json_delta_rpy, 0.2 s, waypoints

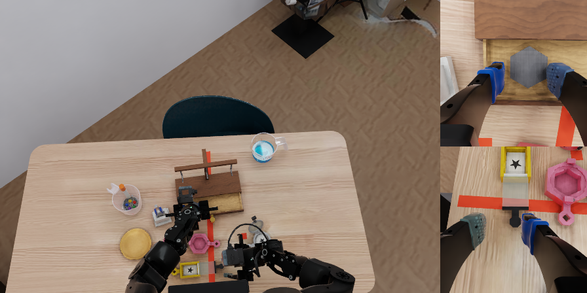R 163 -42 73, -4 71 -71, 100 4 -1, 37. L 371 60 27, 48 5 -88, 8 -100 -1, 44. Camera -29 -26 1299, 44 -2 -90, -6 -100 -1

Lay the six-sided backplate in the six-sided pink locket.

{"right": {"position": {"x": 0.2, "y": 0.8, "z": 0.1}, "rotation": {"roll": 0.0, "pitch": -0.1, "yaw": -0.5}, "grip": 0.38}, "left": {"position": {"x": 1.9, "y": -2.1, "z": 0.0}, "rotation": {"roll": -0.4, "pitch": 0.2, "yaw": -0.4}, "grip": 0.47}}
